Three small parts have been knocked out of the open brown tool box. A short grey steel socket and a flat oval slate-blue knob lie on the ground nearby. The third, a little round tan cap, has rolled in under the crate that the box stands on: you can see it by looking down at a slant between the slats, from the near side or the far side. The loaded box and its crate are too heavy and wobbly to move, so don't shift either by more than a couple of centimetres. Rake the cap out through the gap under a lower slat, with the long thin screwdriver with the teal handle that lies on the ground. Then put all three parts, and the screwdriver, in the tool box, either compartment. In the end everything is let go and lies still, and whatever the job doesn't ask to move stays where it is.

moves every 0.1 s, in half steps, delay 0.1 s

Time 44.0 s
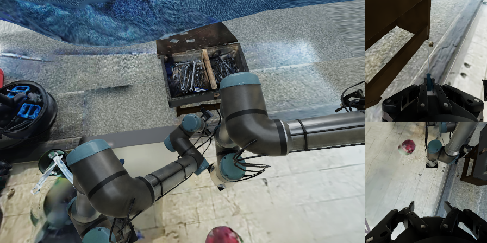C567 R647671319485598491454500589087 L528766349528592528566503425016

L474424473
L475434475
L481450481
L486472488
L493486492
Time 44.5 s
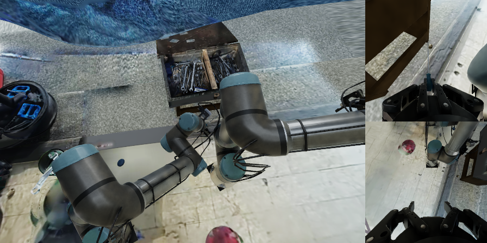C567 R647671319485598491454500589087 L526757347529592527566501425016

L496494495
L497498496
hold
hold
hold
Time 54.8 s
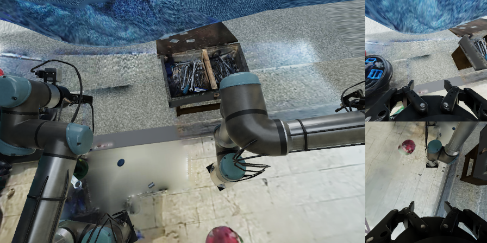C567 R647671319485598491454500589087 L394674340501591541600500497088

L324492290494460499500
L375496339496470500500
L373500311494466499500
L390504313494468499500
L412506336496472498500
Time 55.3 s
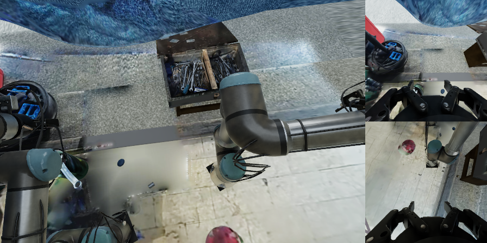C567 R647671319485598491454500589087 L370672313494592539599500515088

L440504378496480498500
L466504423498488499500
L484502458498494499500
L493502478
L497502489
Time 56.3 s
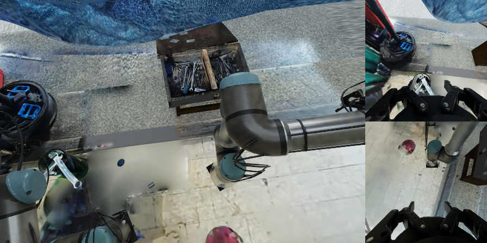C567 R647671319485598491454500589087 L360673295491593536597500525088

hold
R498502504503498499500
R490512515503494499500
R476528533508486497500
R457548552511476497500
R438570571514464494500
R417592589518454491500
R397612602522444489500
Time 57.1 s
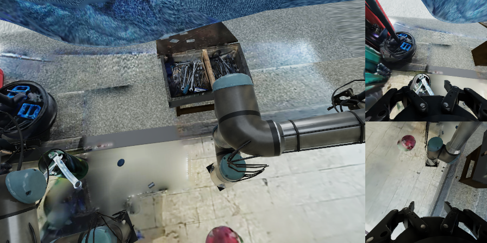C567 R643676325487599494446497584087 L361673295491593536597500525088

R374632610524438488500
R354650613527430487500
R337666613530426486500
R369632585523442490500
R359642579523438490500
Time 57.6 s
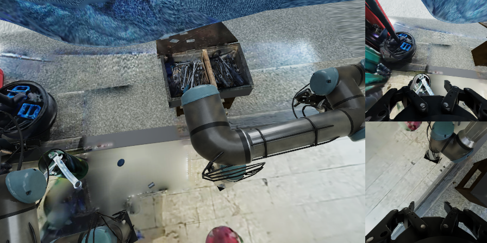C567 R624696341493600504421492561087 L361673295491593536597500525088

R348650574524436488500
R328668572525430486500
R361636553522444489500
R353644547522442489500
R348648540522440489500
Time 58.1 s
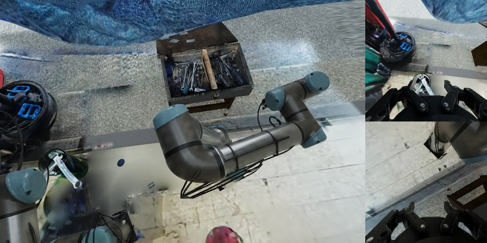C567 R602718352496599515405492532087 L361673295491593536597500525088

R337656534523438487500
R334658528524436488500
R343650519523440487500
R361634510522448489500
R386610506516458491500
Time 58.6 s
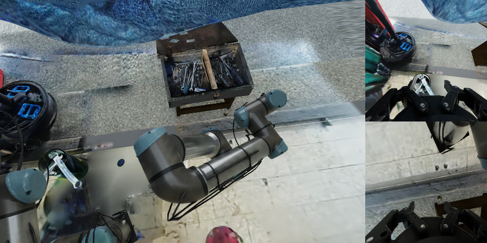C567 R578741357496597525400496500087 L361673295491593536597500525088

R417582504513468493500
R447552502507480495500
R469530499505488498500
R484516501503494499500
R491508500
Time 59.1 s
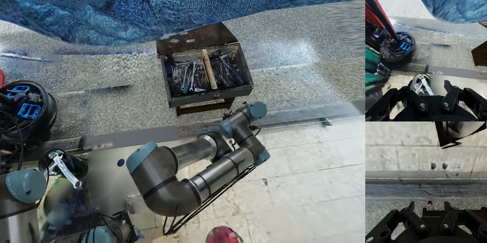C567 R567752358495595530401500484087 L361673295491593536597500525088

R496504500
hold
hold
hold
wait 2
R498506508500500500460
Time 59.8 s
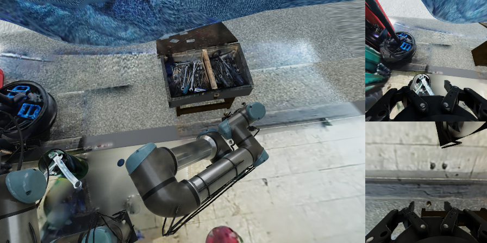C567 R566753358495595531401500483087 L361673295491593536597500525088

R496514516502500501460
R494522524502500501460
R493526530
R491528534504500502469
R491530534504500502485
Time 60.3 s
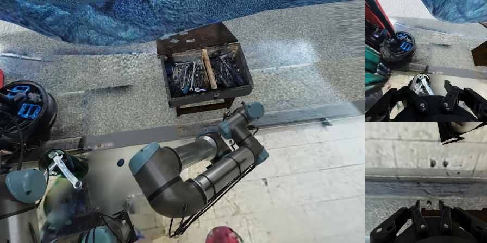C567 R565755360495595531401500483053 L361673295491593536597500525088

R491530534
R491530534504500500500
R490530536
R489530535504500500500
R489530535
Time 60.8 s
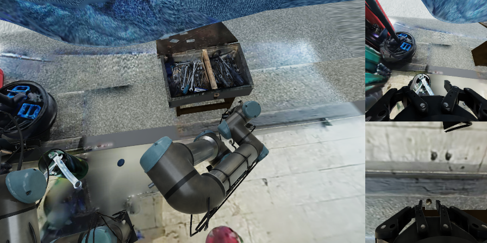C567 R564760366494594533401500483043 L361673295491593536597500525088

R489532533504500502500
R492532532504502502500
R493534530504502502500
R492536528
R493538526504500502500
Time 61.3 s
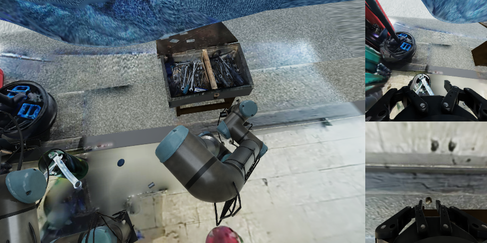C567 R562764371494593535401500483043 L361673295491593536597500525088

R495540522
R496542520
R497534514502500501460
R498524508500500500460
R498514504500500500460
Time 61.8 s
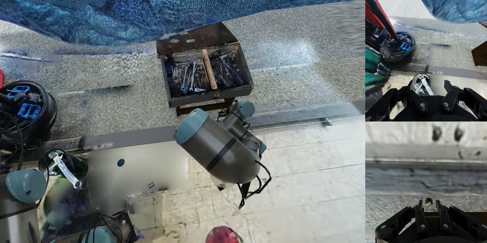C567 R562770374494593537401500483043 L361673295491593536597500525088

R499508502
R500504500500500500469
R500502500500502500476
R499502497500502500476
R499502497500502500476
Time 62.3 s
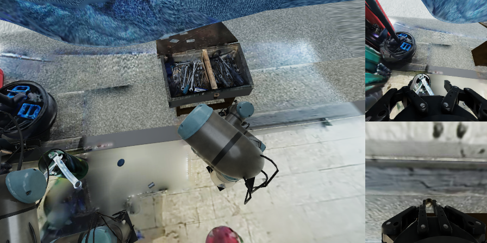C567 R562771375494593537401500483023 L361673295491593536597500525088

hold
hold
hold
hold
R501474485
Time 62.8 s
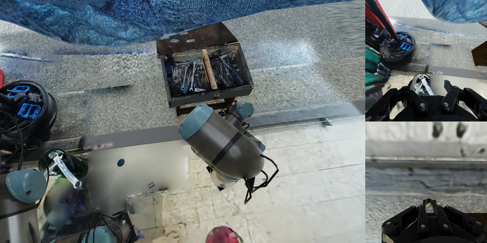C567 R562771375494592538401501483023 L361673295491593536597500525088

R504444471
R506422463
R510406460
R508426468
R505448478
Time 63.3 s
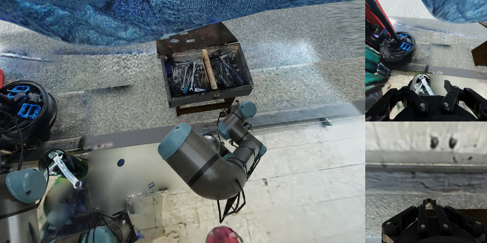C567 R562763371494593537401500483023 L361673295491593536597500525088

R502470488
R503484495
R501490498
R503494499
R502496501
